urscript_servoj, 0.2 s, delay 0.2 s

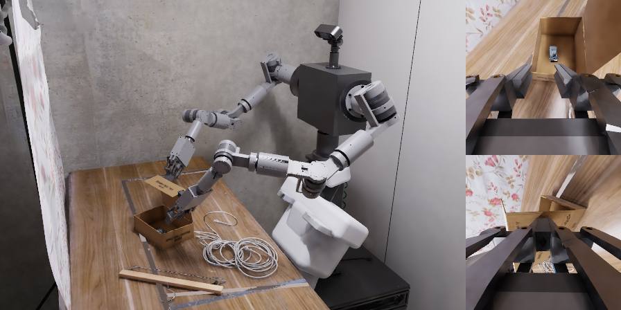R joints 154 -93 -98 -50 22 60 80, 714 32 165, 60 48 -64, -50 -40 -77, 0. L joints 29 65 -54 -51 -73 61 39, 735 263 126, 35 -55 -75, -88 -47 -7, 36. Camera 1024 1677 891, -32 -88 -34, -94 34 0
servoj([2.6901, -1.6260, -1.7033, -0.8710, 0.3919, 1.0477, 1.3950]) # right
rq_move(255) # right
servoj([0.5024, 1.1422, -0.9462, -0.8869, -1.2665, 1.0697, 0.6890]) # left
rq_move(130) # left

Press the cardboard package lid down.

servoj([2.7365, -1.6609, -1.6751, -0.5973, 0.4075, 0.7846, 1.3123]) # right
servoj([0.5889, 0.9866, -0.9870, -0.9786, -1.2559, 1.1197, 0.5757]) # left
rq_move(123) # left
